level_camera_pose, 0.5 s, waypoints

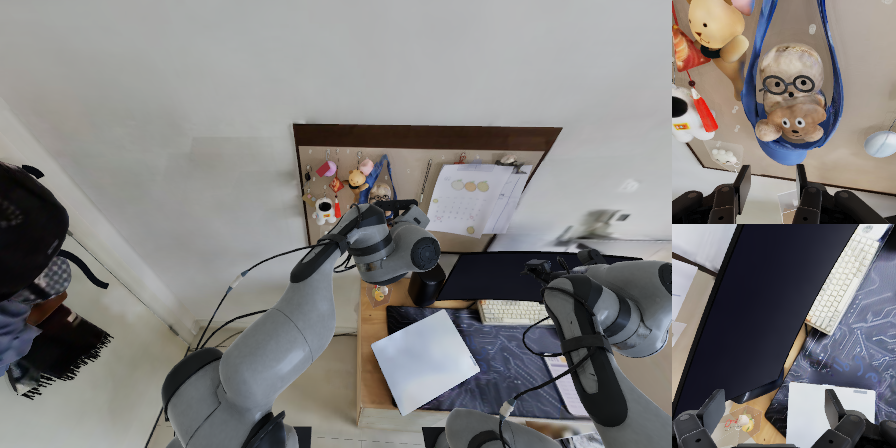R 571 704 416, -1 87 49, 42 45 -79, 89. L 136 624 611, -10 57 81, 99 4 10, 44. Camera 1153, -1 71 70, 100 2 0
R643676354499587549542545421089 L534656403490557581599504510044

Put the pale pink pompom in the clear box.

R643676354499587549542545421090 L525619418496539592600510501045
